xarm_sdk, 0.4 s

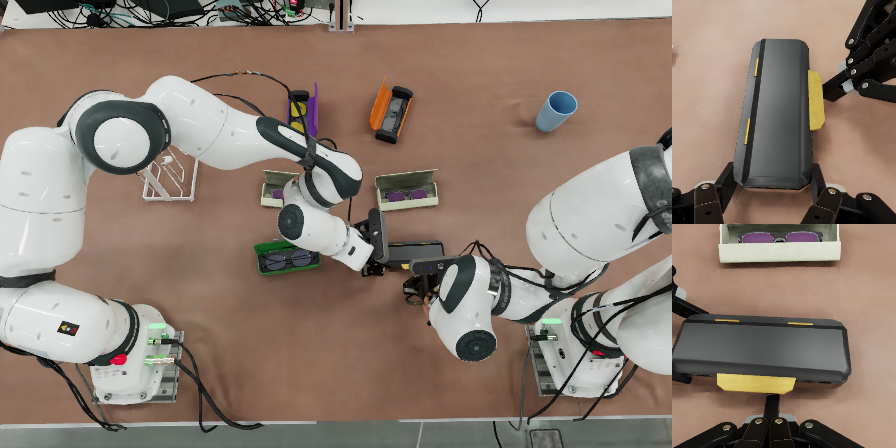R 134 -178 21, 56 6 -83, 10 -99 0, 0. L 189 -90 17, 2 -62 -78, -100 -4 1, 64. Camera -97 36 1024, 35 0 -94, -1 -100 -1
right.set_servo_cartesian([134.5, -178.3, 21.1, 180.0, -34.3, 5.9])
right.set_gripper_position(0)
left.set_servo_cartesian([188.8, -89.7, 17.3, 179.4, -38.4, -87.6])
left.set_gripper_position(616)

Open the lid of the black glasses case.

right.set_servo_cartesian([146.3, -179.0, 43.1, 180.2, -34.2, 6.0])
left.set_servo_cartesian([189.3, -89.2, 18.3, 179.8, -38.3, -87.7])
left.set_gripper_position(555)
